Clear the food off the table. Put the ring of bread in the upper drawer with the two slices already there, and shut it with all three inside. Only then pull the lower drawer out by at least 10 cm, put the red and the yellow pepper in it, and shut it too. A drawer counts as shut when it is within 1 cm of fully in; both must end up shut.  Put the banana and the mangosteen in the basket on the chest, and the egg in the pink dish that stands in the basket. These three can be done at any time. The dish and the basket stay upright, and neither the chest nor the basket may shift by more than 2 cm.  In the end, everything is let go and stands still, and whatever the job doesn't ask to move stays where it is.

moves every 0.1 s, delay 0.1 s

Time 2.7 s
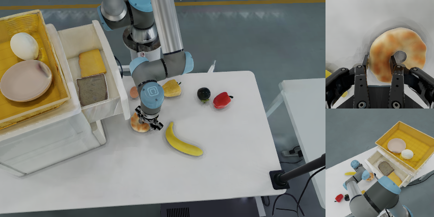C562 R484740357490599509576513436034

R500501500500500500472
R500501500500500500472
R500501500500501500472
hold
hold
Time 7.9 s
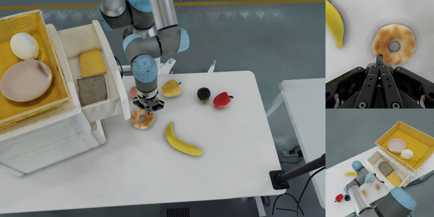C562 R487723364500600500598500482000

R500511500500500500540
R500516500500500500540
R500517500500500500540
R501517500500500500530
R500517500500500500518
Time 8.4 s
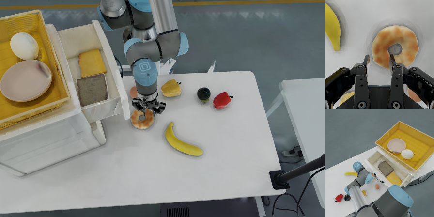C562 R487729364500600500598500482043

R500516500500500500506
R500516500
R500516500
R500515500
R500514500
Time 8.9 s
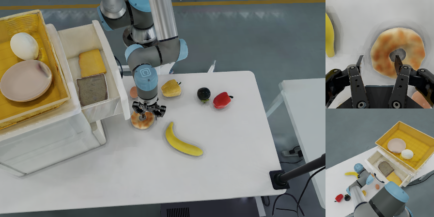C562 R487736364500600500598500482055

R500512500
R500508500
R500507500
R500507500
R500506500500500500460
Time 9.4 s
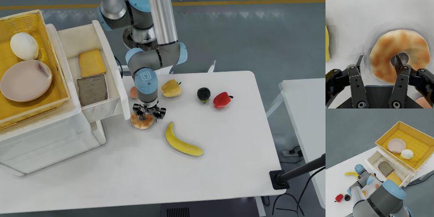C562 R487741364500600500598500482055

R500502500500500500460
R500500500500500500460
R500500501500500500461
R500500501500500500469
R500500500500500500469
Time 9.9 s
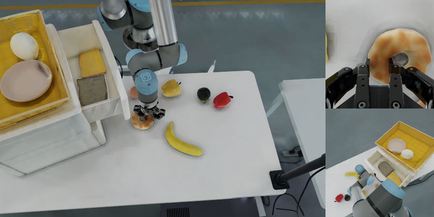C562 R487742364500600500598500482031

R500499499500500500469
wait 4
R500494500
R500488500
R500483500
R500483500
R500483500
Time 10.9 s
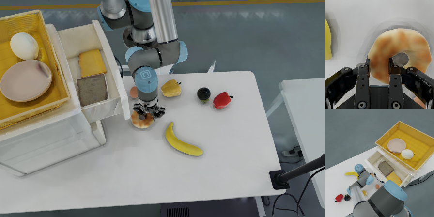C562 R487737364500600500598500482031

R500490500
R500496500
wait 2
R502496499
R507483495
R514463491
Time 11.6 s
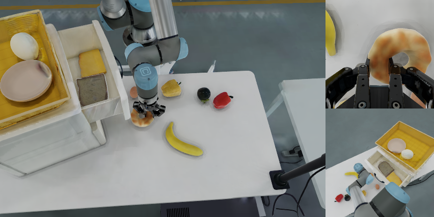C562 R487733364500600500598500482031

R520443489
R523426492500501500490
R524414497
R523405504499502500490
R521402512
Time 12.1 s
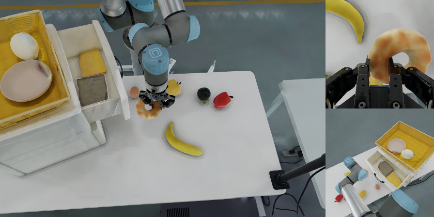C562 R496703361500600500598500481031

R516404519
R511411525500501500490
R506424526
R503441523
R501464515
